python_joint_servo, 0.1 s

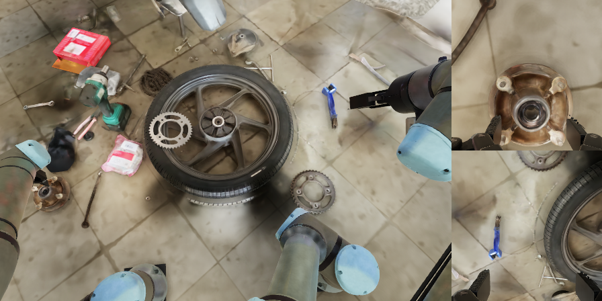R joints 45 -126 112 -95 -71 -42, 372 -366 411, 45 1 -89, -2 100 0, 87. L joints 120 -82 116 -125 -91 7, 353 656 106, 0 0 -100, -40 91 0, 69. Camera 62 10 926, 40 -2 -92, -11 -99 -2
right.servo_j([0.787, -2.202, 1.948, -1.665, -1.248, -0.728])
right.gripper.move(0.087)
left.servo_j([2.088, -1.436, 2.033, -2.179, -1.585, 0.114])
left.gripper.move(0.069)

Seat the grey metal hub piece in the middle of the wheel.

left.servo_j([2.087, -1.412, 2.057, -2.225, -1.585, 0.113])
left.gripper.move(0.070)
